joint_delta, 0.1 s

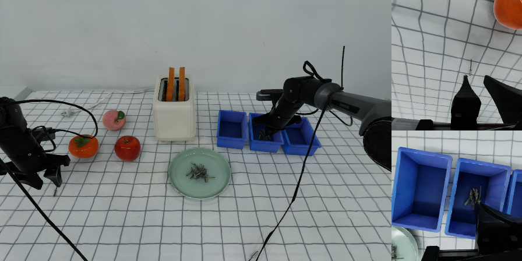R joints 7 131 -107 -2 50 7, 530 -224 47, 33 2 -94, 6 -100 0, 2. L joints 18 108 -71 -1 57 7, 331 401 47, -3 -1 -100, 18 -98 1, 38. Camera 18 37 513, 74 -2 -67, -2 -100 2

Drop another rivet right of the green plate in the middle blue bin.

R501495502495498504498
